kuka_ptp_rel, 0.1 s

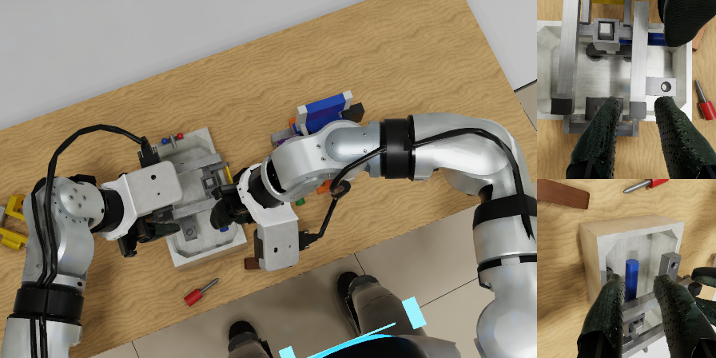R joints -80 -35 73 4 -9 -19 52, 265 60 120, 4 52 -85, 4 85 52, 22. L joints -88 70 -83 11 -38 19 -75, 296 131 126, -3 -49 -87, -100 6 0, 25. Camera 85 78 951, 24 -10 -97, -38 -92 0

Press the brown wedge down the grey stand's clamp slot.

R: PTP_REL {A1 -0.32, A2 -0.83, A3 -0.35, A4 -0.49, A5 0.67, A6 -0.28, A7 0.50}
L: PTP_REL {A1 -0.51, A2 0.39, A3 0.10, A4 0.29, A5 0.09, A6 -0.39, A7 -0.67}
L: GRIP(25.5)
